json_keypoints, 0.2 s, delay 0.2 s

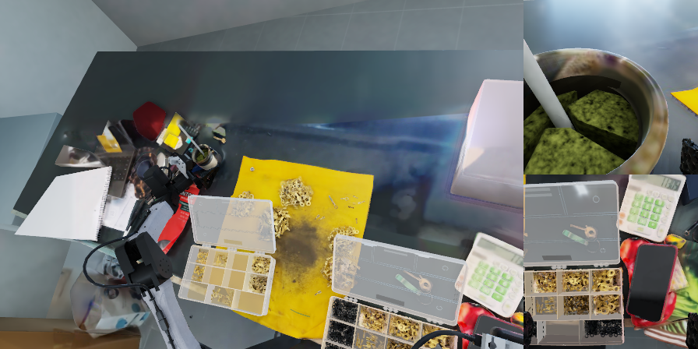R 274 -272 298, 44 2 -90, 1 -100 -2, 94. L 577 492 33, 86 -44 -26, -44 -90 4, 94. Camera 322 -140 875, 25 43 -87, 30 -89 -35
{"right": {"points": [221.0, -274.7, 406.2, 273.1, -215.0, 299.6, 274.0, -329.0, 297.2]}, "left": {"points": [474.0, 544.7, 63.9, 552.3, 441.2, 35.6, 602.6, 543.4, 30.8]}}

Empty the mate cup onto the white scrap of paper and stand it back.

{"left": {"points": [482.5, 544.1, 66.9, 566.0, 447.8, 35.8, 609.5, 544.5, 34.0]}}
